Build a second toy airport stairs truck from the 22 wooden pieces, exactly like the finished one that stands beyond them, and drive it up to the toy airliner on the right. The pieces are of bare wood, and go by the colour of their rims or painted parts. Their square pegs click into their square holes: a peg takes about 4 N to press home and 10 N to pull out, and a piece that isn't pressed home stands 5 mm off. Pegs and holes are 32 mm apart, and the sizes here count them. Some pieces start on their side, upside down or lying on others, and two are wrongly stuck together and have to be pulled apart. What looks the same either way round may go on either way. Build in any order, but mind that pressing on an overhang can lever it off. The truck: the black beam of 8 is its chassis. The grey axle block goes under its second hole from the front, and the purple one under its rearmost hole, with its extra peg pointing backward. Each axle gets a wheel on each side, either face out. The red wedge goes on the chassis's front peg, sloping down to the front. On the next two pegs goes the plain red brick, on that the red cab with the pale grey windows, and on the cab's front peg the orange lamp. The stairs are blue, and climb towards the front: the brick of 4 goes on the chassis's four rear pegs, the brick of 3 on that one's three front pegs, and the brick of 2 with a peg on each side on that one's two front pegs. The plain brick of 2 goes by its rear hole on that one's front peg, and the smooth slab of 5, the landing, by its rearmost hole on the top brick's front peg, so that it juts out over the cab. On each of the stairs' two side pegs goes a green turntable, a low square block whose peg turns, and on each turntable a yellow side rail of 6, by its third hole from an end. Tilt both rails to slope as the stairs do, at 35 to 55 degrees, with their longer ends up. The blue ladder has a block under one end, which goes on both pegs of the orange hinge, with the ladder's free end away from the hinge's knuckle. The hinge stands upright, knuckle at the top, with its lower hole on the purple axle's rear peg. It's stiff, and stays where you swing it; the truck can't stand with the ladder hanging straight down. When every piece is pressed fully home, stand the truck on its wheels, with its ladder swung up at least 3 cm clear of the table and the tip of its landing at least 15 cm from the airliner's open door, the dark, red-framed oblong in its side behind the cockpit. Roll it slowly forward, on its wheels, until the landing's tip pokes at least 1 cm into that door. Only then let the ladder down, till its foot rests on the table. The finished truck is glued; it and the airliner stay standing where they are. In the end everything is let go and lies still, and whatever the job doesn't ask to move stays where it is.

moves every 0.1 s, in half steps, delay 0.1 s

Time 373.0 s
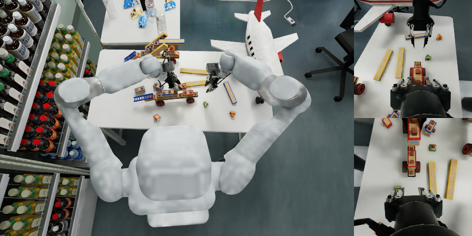C571 R541776387475597498490499600041e596657320 L508764383549587507514500401031e406662324

L526518488500504500490e530490509
L516528494e528492508
L506532499
L504524500
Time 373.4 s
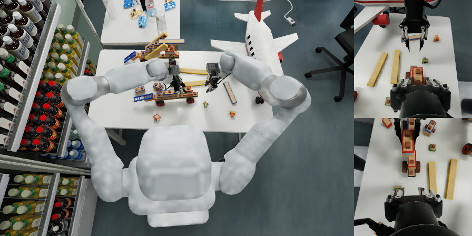C571 R541776387475597498490499600041e596657320 L512768381550587506512500401031e410662326

L505522496
L507518497500502500490
L505516496
L504516498e514498504
